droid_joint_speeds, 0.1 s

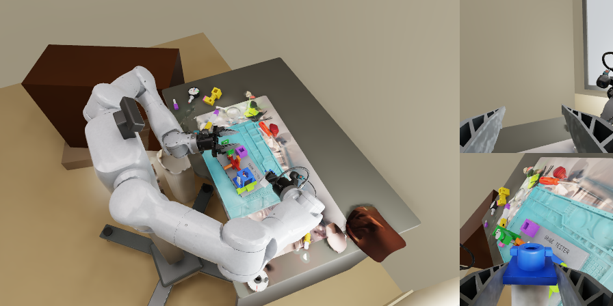R joints 16 -37 -50 -80 110 27 51, 454 -150 175, 9 84 -54, 54 -50 -68, 40. L joints 40 -37 15 -122 -28 -29 61, 398 24 236, 87 -44 22, -45 -89 -1, 55. Camera 68 -577 1118, 26 51 -82, 89 -45 0

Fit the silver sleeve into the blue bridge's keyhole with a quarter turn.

[-0.18, 0.11, 0.18, -0.30, 0.71, -0.15, -0.30, 0.71, 0.02, 0.01, -0.02, 0.00, 0.00, 0.01, -0.02, 0.34]
